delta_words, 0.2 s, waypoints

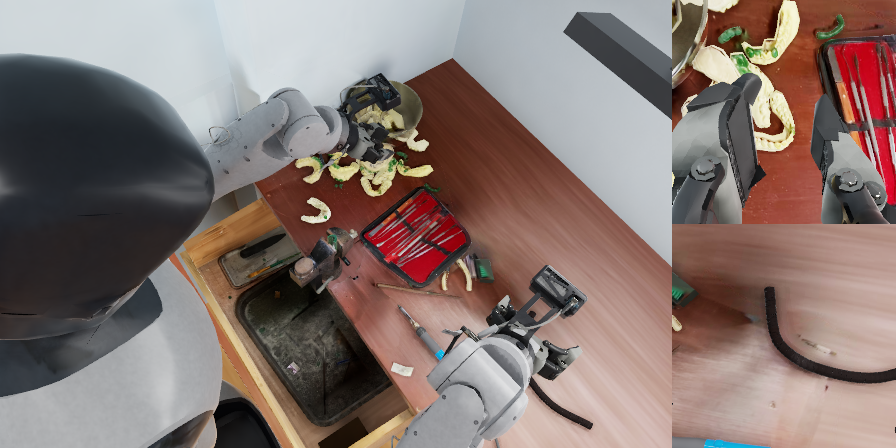R 310 810 293, 59 60 54, 67 1 -74, 121. L 91 849 675, 65 69 33, 50 -5 -87, 24. Camera 994, 0 86 51, 100 0 0

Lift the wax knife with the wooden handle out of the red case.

L right 14 down 24 near 14 tipnear 2 ccw 1 tipleft 3 close 3
